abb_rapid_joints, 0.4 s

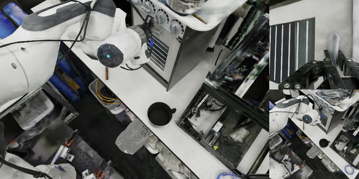R joints 12 3 -5 -117 85 173 12, 714 34 311, 84 22 -50, 52 -7 85, 19. Camera 262 -277 848, 32 30 -90, 64 -77 -3
MoveAbsJ [12.1,2.6,-5.0,-117.4,85.1,173.3,11.8], vmax, fine, tool0;
g_MoveTo 18.7;

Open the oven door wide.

MoveAbsJ [9.6,-6.3,-8.1,-126.5,81.9,160.9,0.8], vmax, fine, tool0;
g_MoveTo 0.0;
